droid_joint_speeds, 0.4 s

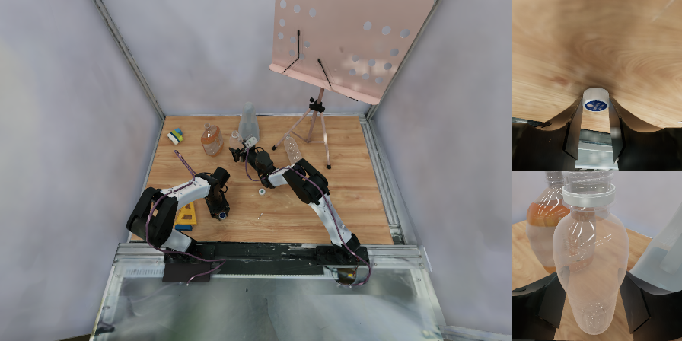R joints 43 141 81 68 0 0, 476 133 106, 72 68 14, 68 -73 0, 58. L joints -27 87 42 -45 0 -53, 167 188 15, 0 -1 -100, 43 -90 1, 29. Camera -146 8 964, 49 3 -87, 1 -100 -3

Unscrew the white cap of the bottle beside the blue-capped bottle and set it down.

[0.00, -0.01, 0.00, -0.02, 0.00, 0.00, 0.00, 0.01, 0.00, -0.01, 0.01, 0.01, 0.03, 0.43]
